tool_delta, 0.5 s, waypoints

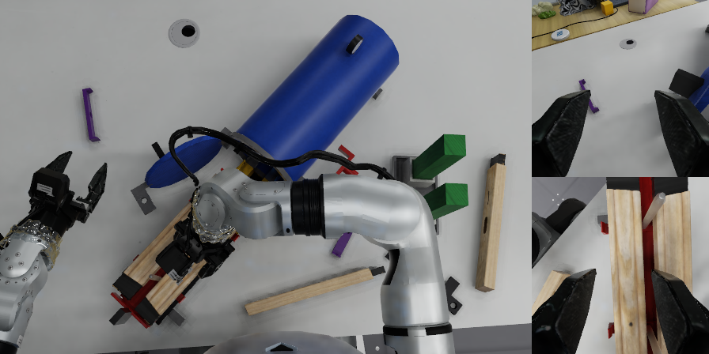R -107 704 41, -37 86 -36, -71 -1 71, 42. L -257 668 175, 25 41 88, 95 8 -30, 49. Camera 839, 0 97 23, 100 0 0

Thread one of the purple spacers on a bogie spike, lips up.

R470485486486497530494 L459447517529493486494
